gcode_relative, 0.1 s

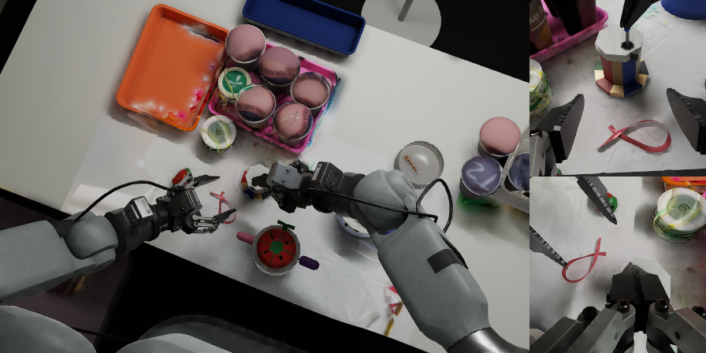R 362 143 91, 0 71 -71, 100 0 0, 3. L 319 192 60, 60 -53 -60, -66 -75 0, 67. Camera 141 41 1317, 19 7 -98, 36 -93 0

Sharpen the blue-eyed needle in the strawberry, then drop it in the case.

T1 G91 G1 X0.1 Y0.2 Z-1.8 A0.0 B0.0 C0.0 S0.0
T2 G91 G1 X2.1 Y-3.5 Z-1.8 A-0.5 B-0.4 C0.1 S67.9
